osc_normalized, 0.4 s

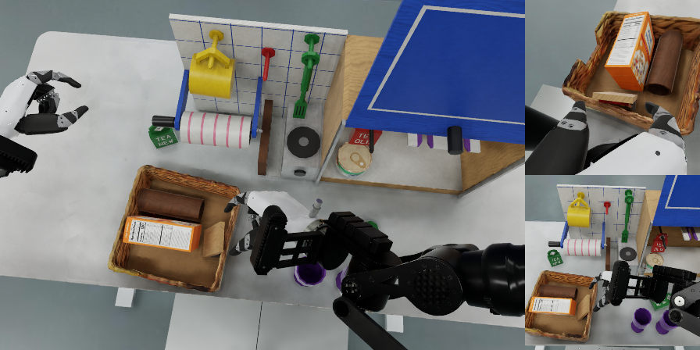R 294 62 101, -34 71 -62, 94 30 -18, 63, tips -3 127 207, 1 192 208, -19 118 166, -41 124 160, -62 131 156. L 469 337 173, 53 -75 -41, 84 39 38, 31, tips 13 118 202, 14 169 216, 27 115 170, 49 119 164, 70 124 158. Camera 176 0 757, 32 3 -95, 13 -99 1

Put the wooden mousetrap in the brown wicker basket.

[-0.044, 0.085, -0.087, -0.002, 0.002, 0.000, -0.40, 0.000, 0.000, 0.000, 0.000, 0.000, 0.000, 0.000, 0.000, 0.000, 0.000, 0.000, 0.000, 0.000, 0.000, 0.000, 0.000, 0.000, 0.000, 0.000, 0.000, 0.000, 0.27, 0.000, 0.000, 0.000, 0.000, 0.000, 0.000, 0.000, 0.000, 0.000, 0.000, 0.000, 0.000, 0.000, 0.000, 0.000]
